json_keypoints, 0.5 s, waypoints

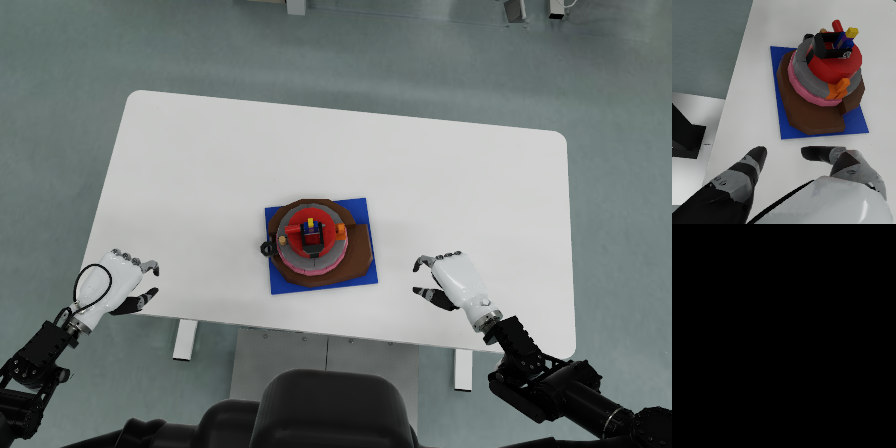R 346 -173 180, 12 69 -72, 97 7 23, 28, tips 13 126 188, 16 174 205, -4 127 155, -24 136 149, -45 144 144. L 295 329 181, 26 -64 -72, 94 -1 34, 20, tips 14 109 200, 11 165 214, 23 124 157, 41 135 149, 59 146 140. Camera 66 -23 1223, 34 1 -94, 9 -100 2
{"right": {"points": [332.2, -255.3, 265.9, 322.9, -174.4, 174.5, 369.3, -171.0, 185.2], "thumb": [13.1, 126.1, 187.7], "index": [15.6, 174.0, 205.4], "middle": [-4.2, 127.2, 155.0], "ring": [-24.5, 135.7, 148.8], "little": [-44.8, 144.5, 143.9]}, "left": {"points": [264.1, 406.3, 267.2, 314.0, 329.0, 187.5, 276.1, 329.4, 173.6], "thumb": [13.8, 109.0, 199.5], "index": [10.9, 165.0, 213.7], "middle": [22.6, 124.0, 157.2], "ring": [40.7, 135.4, 148.8], "little": [58.7, 145.7, 140.1]}}

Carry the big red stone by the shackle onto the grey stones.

{"right": {"points": [275.1, -346.2, 262.4, 280.2, -267.9, 168.0, 329.7, -268.0, 185.1], "thumb": [12.8, 126.7, 187.4], "index": [15.3, 173.1, 205.4], "little": [-44.7, 144.4, 143.8]}, "left": {"points": [264.2, 406.2, 267.1, 316.1, 328.9, 188.2, 274.1, 329.3, 172.8], "thumb": [14.2, 109.7, 199.4], "index": [11.0, 164.9, 213.7]}}
